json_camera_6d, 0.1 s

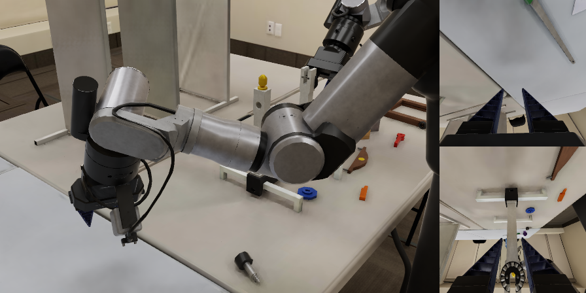R 238 -118 1257, -44 89 -11, 76 30 -58, 43. L -217 136 896, -25 71 66, -88 13 -47, 43. Camera 640, 0 -89 -45
{"right": {"position": [0.238, -0.118, 1.257], "rotation": [0.483, 0.341, 0.806, 0.756, 0.302, -0.581], "gripper": 0.043}, "left": {"position": [-0.217, 0.136, 0.896], "rotation": [0.416, 0.691, -0.591, -0.875, 0.128, -0.467], "gripper": 0.043}}

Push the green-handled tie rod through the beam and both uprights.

{"right": {"position": [0.238, -0.118, 1.257], "rotation": [0.483, 0.341, 0.806, 0.757, 0.301, -0.580], "gripper": 0.043}, "left": {"position": [-0.211, 0.169, 0.869], "rotation": [0.627, 0.601, -0.495, -0.739, 0.259, -0.623], "gripper": 0.043}}
